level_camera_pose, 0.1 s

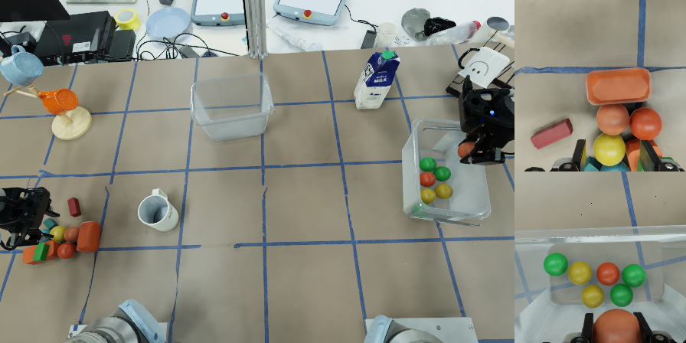R 452 598 308, 1 100 0, 19 0 98, 39. L -573 687 172, 0 100 -1, 2 -1 -100, 52. Camera 795, -5 91 41, 100 5 0
R613649327501600500519500598039 L357672293500600499502499400052

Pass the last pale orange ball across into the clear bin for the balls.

R613653327500600500519500598000 L357677293500600499502499400052
